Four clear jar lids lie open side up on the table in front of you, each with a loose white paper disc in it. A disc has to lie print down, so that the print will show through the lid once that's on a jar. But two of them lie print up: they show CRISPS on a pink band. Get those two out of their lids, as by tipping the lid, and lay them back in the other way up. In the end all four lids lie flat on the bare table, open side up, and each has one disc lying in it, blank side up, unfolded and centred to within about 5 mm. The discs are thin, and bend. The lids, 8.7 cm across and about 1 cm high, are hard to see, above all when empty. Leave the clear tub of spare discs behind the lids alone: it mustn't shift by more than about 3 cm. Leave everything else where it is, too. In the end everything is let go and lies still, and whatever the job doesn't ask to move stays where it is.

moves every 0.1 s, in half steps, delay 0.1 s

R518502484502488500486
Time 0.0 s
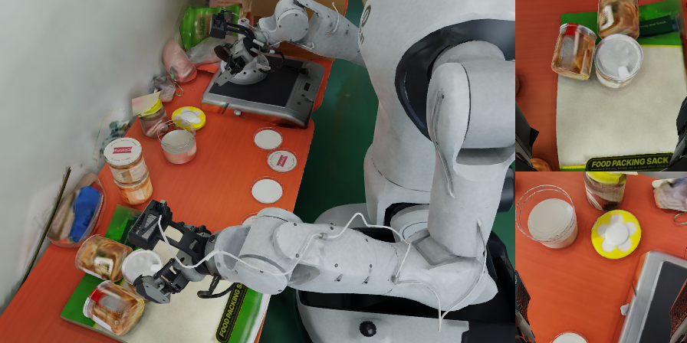C548 R469671488420559495496502600121e594663498 L458666346423557526533501594120e576657338

R537506466503474503486
R551516461503472503491
R557526460502476500500
R553526461502480499500
R551530461502480500500
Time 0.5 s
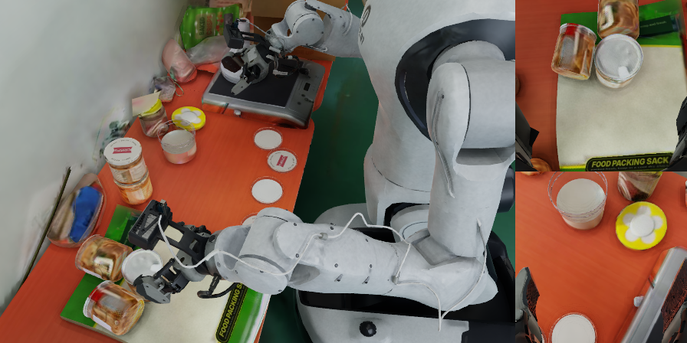C548 R478673480420558482478500597108e603661501 L458666346423557526533501594120e576657338

R551534459502478500500
R550540463502480499500
R546540462502480500500
R549544460504478501500
R548544464502480499500
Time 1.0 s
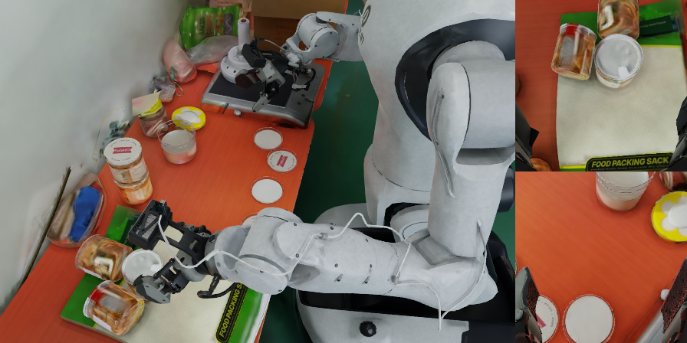C548 R491682470424557467459497591108e615655504 L458666346423557526533501594120e576657338

R546546464502480499500
R546550464504478501500
R545550466502478500500
R545550468502480499500
R545552466502478499500
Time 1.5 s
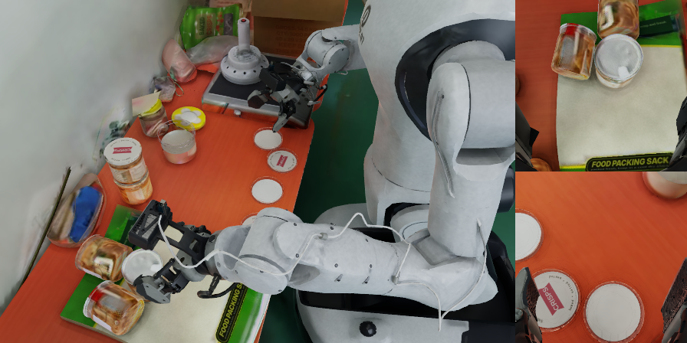C548 R502693461431557455443495582108e622650508 L458666346423557526533501594120e576657338

R541550467502478500500
R538550472502482500500
R533544475502484500500
R530538479502484499500
R523532483502488499500
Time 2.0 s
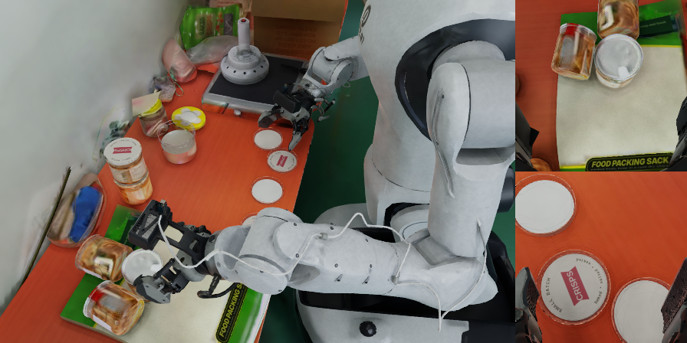C548 R510703454438557446431493572108e623648511 L458666346423557526533501594120e576657338

R515524487502490500500
R513520489500490500500
R510516492500488500500
R510514494502490500500
R508512494501490502500
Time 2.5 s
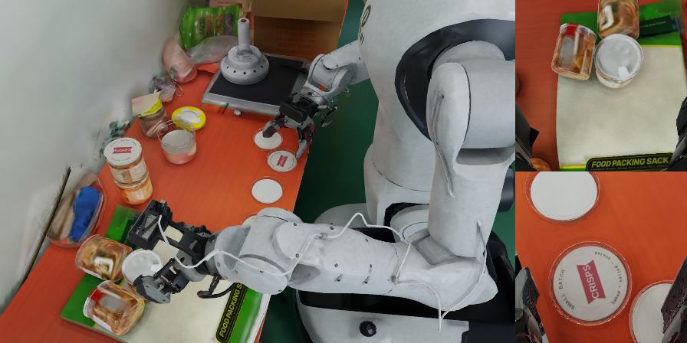C548 R515709451444557440424492564108e621648513 L458666346423557526533501594120e576657338

R508512492501490502500
R507514496502490500500
R507510496500492500500
R502506499
hold
